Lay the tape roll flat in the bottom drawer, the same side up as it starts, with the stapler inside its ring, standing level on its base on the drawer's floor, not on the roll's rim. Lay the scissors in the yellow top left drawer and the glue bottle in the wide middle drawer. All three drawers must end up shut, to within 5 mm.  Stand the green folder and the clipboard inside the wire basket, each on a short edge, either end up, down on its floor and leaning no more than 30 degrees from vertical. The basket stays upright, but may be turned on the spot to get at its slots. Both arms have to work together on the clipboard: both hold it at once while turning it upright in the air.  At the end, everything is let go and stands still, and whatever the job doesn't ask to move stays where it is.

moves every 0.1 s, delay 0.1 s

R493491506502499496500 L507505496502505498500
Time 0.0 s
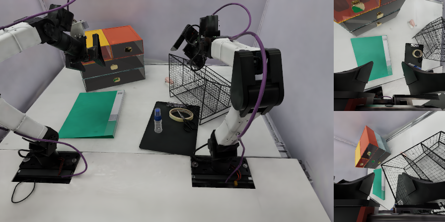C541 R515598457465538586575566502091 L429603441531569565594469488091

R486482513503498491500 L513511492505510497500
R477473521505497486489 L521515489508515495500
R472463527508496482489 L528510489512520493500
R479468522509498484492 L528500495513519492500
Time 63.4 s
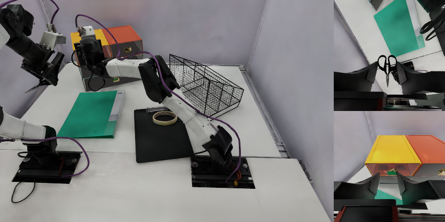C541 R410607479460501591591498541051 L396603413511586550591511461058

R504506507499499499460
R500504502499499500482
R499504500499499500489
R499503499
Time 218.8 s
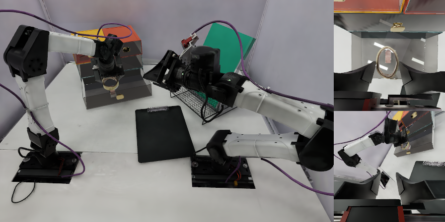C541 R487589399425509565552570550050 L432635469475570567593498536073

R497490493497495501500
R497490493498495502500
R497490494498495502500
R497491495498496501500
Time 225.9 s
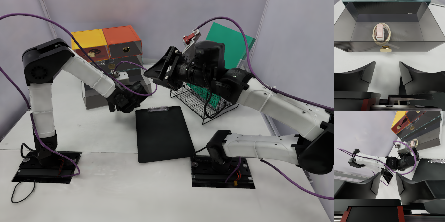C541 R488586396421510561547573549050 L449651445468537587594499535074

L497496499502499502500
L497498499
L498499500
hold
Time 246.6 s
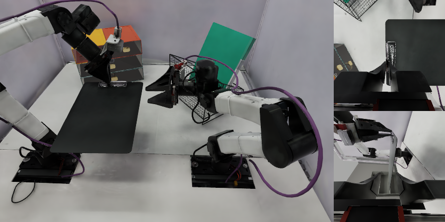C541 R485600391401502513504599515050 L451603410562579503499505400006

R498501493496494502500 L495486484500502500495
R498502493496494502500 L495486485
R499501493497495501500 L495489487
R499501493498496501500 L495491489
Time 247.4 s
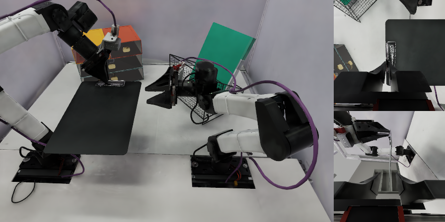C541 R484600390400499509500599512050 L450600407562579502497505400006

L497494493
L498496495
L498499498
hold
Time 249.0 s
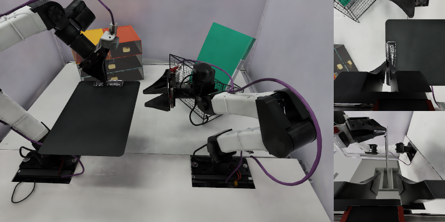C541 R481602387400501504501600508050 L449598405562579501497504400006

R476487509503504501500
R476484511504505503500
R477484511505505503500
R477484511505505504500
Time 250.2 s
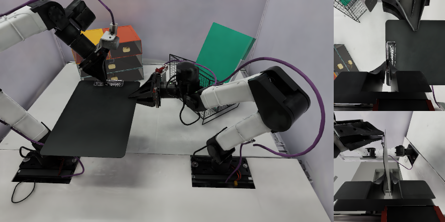C541 R470601389400502506502600508008 L449599405562579502497505400006

R500497500
R500497500
R500497500
R500498500
R501495500502501500499 L502496499502501500495
R503492500503502500499 L504492500504502500495
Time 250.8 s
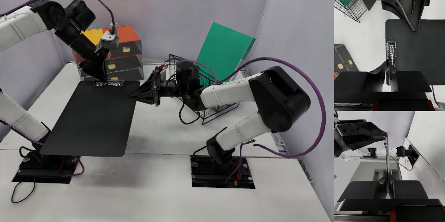C541 R470601389400501506502600510002 L449599405562579502497505400006

R505487501507504500499 L507484502507504499495
R507483502510506500499 L510477503510505499495
R509478503514507499499 L513471505514507499495
R510476503517509498499 L514467506517508499495
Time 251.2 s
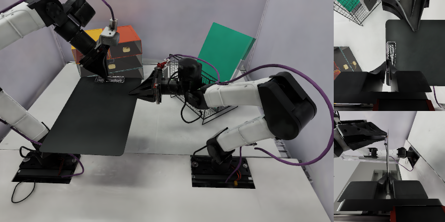C541 R471597389400500510502599514002 L451594405563578504494510401006

R512474505520510497499 L516463507520509499495
R513472506522511496499 L518461508521510498495
R514472508523512495499 L518461509522511498495
R514472509523512494499 L519462510522511498495
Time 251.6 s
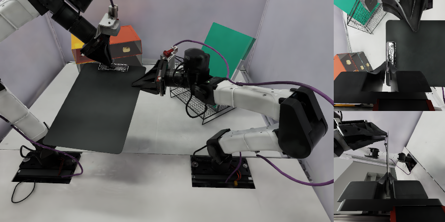C541 R475588389402499519505595531002 L456582407566574512486528405006

R515473509523512493499 L519463510523511497495
R515473510523512492499 L519463510523511497495
R515474511523512492499 L519464510523510496495
R516474512524512492499 L520464511523510496495
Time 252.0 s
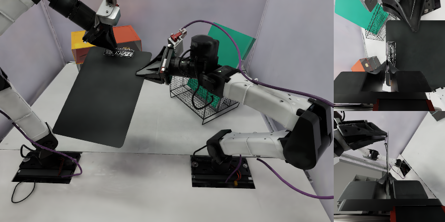C541 R479578390404499529514587548002 L462570409572567518478547415006

R517475513524512491499 L520465512523510495495
R518475514524513490499 L521465512524510495495
R519476514524513489499 L521466512524510494495
R519476514524512489499 L521467512524510493495
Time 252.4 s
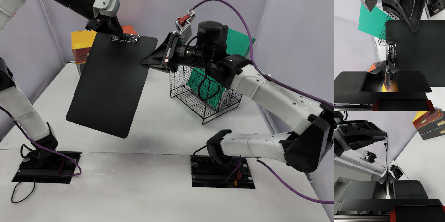C541 R483570393408499540526574562002 L468559411578558523473564428006

R520477516523513488499 L521469513523510492495
R520477516523512488499 L522469513523510492495
R521477516523512487499 L522470514523510491495
R521478516523512487499 L522471514523510490495
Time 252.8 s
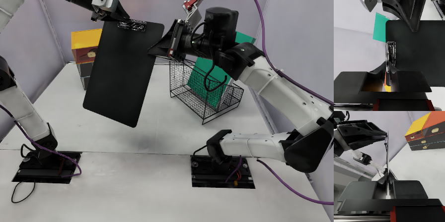C541 R489563395413500549540559571002 L474550413586546523473579445006

R522479516523512486499 L523473514523510489495
R522480516522512485499 L523475513522510489495
R523479516522511485499 L522476513522510488495
R523478515523511485499 L521476513521509487495
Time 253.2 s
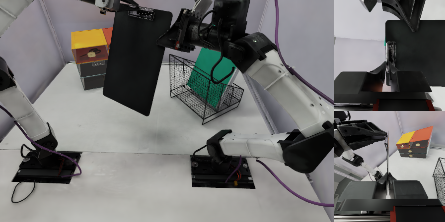C541 R496557398420499559554540574002 L482543415593532520477590464006

R522481515522510485499 L519479513520508487495
R520481514521509485499 L517481512519508487495
R518483513519508486499 L515483512517506488495
R516484512517507486499 L513485511516505488495
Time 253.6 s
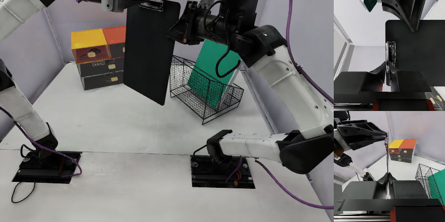C541 R503553402426499568566521572002 L489538418598517513486597480006

R512487510514505488499 L509488510513503491495
R509489508512504490499 L506491509511502492495
R504492507510502493499 L502493508508500495495
R502495506507501495499 L500497508506499497495
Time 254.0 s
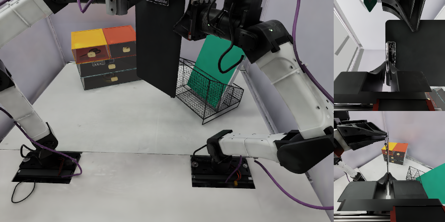C541 R507550404431499572572508569002 L492535419599507508494599491006

R500495505506500496499 L498498507504498498521
R500496504505500497499 L498498507504497499521
R499496504505499497499 L498498507503497499519
R499495504504500498499 L498499506503497499500
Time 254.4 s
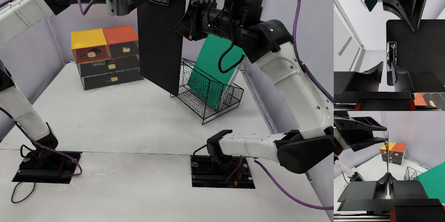C541 R507550404431499573573504568002 L493534419600505507495600493025

R498495503504499499499 L498500506502497499500
R496494502503499500499 L498501505
R497494502 L498499503
R497494500502499502499 L486497500
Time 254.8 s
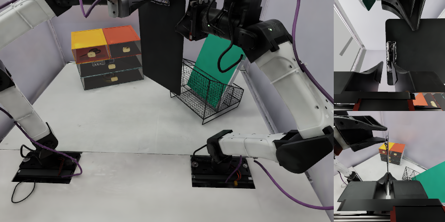C541 R508550405432500574574501568002 L493535420600505508496600494026

R498494499502499502499 L474496498
R506490505 L461499498499498500500
R515486512 L455500497498498500500
R521475514500501500499 L460510501494497501506
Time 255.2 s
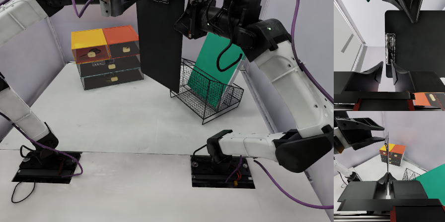C541 R508548406432497573573500568002 L484533423599503514498600496026

R517468511500499499499 L467520507490495502506
R504474500498493499499 L480526510488496503500
R504480498496493498499 L482530515485494503505
R511485501493496498499 L480530518484492503505
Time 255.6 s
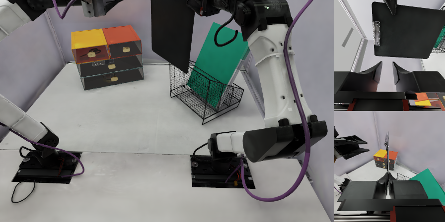C541 R516534412437491577578496563002 L472535425597502522499600494032

R512490503492498498499 L481526515485493502500
R519496510492500499499 L478525515484491501506
R523505514490500499499 L476527516483490500506
R520510511490499500499 L479527515484491501500
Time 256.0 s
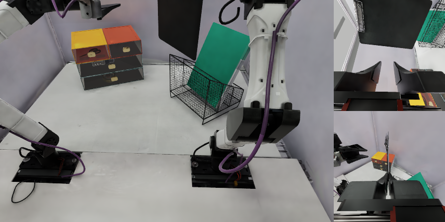C541 R522525415439491578579493561002 L465540431595505531499599485039

R523512513491500501499 L481525515485491501500
R519516512491499502499 L485522513486493501500
R518516511492499502499 L487523512486493501500
R516513510494500502499 L489521510487494500500
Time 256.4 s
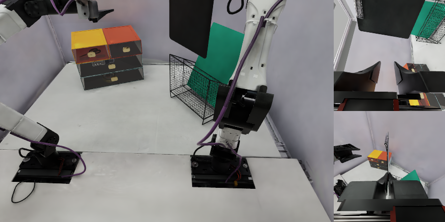C541 R531525422442495581581495558002 L458544436592508539501597478041

R512510507495500501499 L494518505489497500500
R510509505496499501499 L498514501491499500500
R511510505495500502499 L500510500493500500500
R511511505495501502499 L501510499493500500500
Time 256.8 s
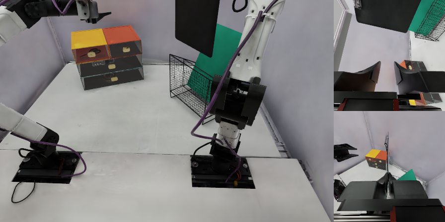C541 R535526425442496581581494558002 L455547438590510543502596474041

R510511505495501503499 L501510499493500500500
R508511505495501503499 L501510499493500500500
R509512505494501503499 L501509499494500501500
R510513506493502504499 L501507499495500501500
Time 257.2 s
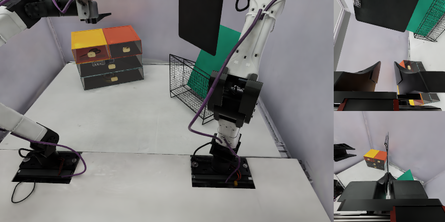C541 R537525426442495582582491557002 L455548438590510543503596471041

R509514506493502504499 L501504499
R506513504493501504499
R503512501494501504499
R502512500494501504499 L501497501
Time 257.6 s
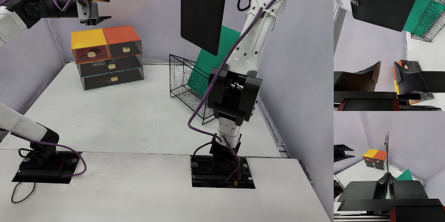C541 R539526428443496582582492557002 L455550438589513543502594467041

R503512500494501504499 L501497501
R503513500493501504499 L500496501
R502513500493501504499 L500496500
R501512500493501504499 L500495500
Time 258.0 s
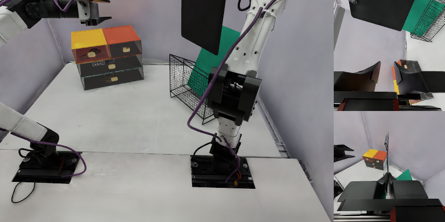C541 R539526428443496582582492556002 L455551438589514543502594466041

R500510501495500504499 L500495499
R501507501496501503499 L500496500
R501504501 L500498500
hold
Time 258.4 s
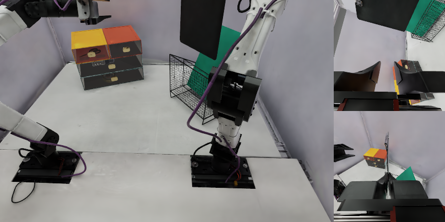C541 R540529428443498582582498557002 L455550438589513543502594467041

R500498500
R500497500
R500497500
R501497499
R500497499
R500497499
R499497499
R499497499
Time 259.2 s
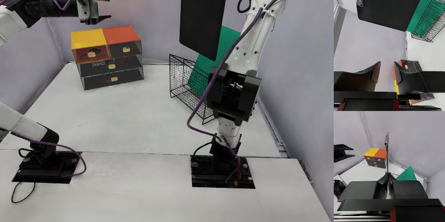C541 R540529428444499583583499556002 L455549438589513543502594467041

R499497499
R500510499
R501522499
R500537500
R501544501
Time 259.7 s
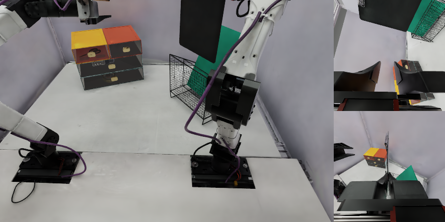C541 R539533427444498583583499556002 L455549438589513543502594467041

R503545504
R504544505
R503544505503499497499
R500544503504499496499
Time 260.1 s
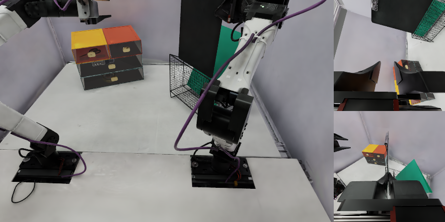C541 R539547426445499583583500555002 L455549438589513543502595467041

R499532502504499496499
R497532500505499495499
R496534500506499494499
R496534501505499494499
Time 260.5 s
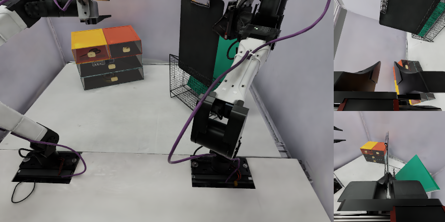C541 R539558426445498583583498555002 L455549438589513543502595468041

R494538500504499494499
R495538501505499493499
R496536502504500494499
R496538501504500494499
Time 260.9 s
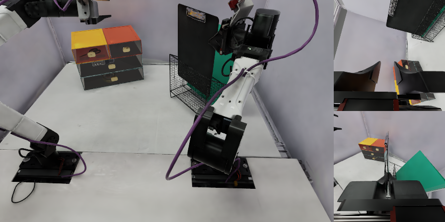C541 R537570424444498583583494556002 L455549438589513543502595468041

R496534501505500494499
R496535501505500494499
R497533501504500494499
R496525501504499494499
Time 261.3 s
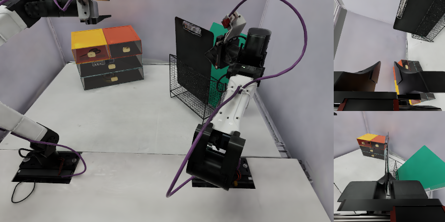C541 R535580422444498583582489556002 L455549438589513543502595468041

R498520502504500494499
R497518502503500495499
R497517502503500495499
R497516501503500496499
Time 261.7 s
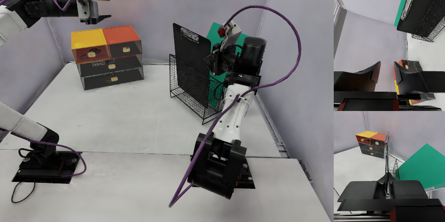C541 R533584422444497583582485555002 L455549438589513543502595468041

R499514502502500496499
R499513502502500496499
R498513502502500496499
R497515501502499496499
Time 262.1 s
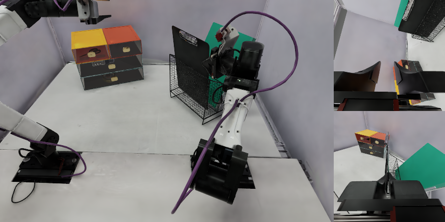C541 R533587421444497583582483555002 L455549438589513543502595468041

R497514501502499497499
R499511502501500497499
R500508503
R500507503
